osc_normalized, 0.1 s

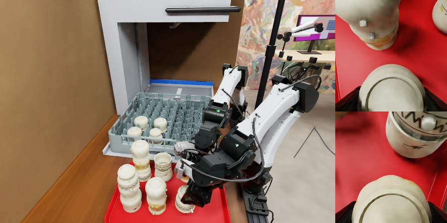R 239 221 59, 45 19 -87, 43 -90 2, 64. L 231 359 88, 59 -8 -80, -17 -98 -3, 55. Camera 207 764 624, 17 -85 -49, -98 -19 -2

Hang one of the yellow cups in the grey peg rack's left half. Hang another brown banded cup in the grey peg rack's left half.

[-0.002, -0.056, 0.123, 0.105, 0.042, 0.005, 0.51, 0.008, -0.086, 0.081, 0.013, -0.010, -0.046, 0.70]
